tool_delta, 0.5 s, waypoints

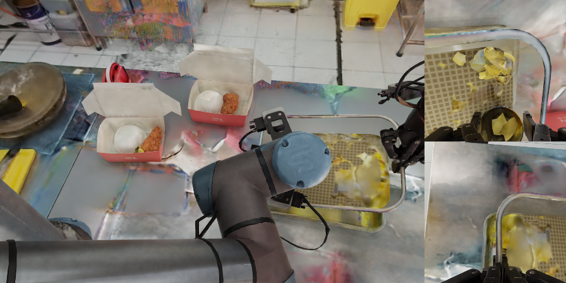R 318 581 301, -11 99 -11, -98 -8 20, 4. L 98 635 361, 4 86 51, -96 -11 27, 56. Camera 769, -8 83 55, 100 9 0

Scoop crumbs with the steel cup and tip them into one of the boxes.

R494495515490508499496 L536496492491503505461
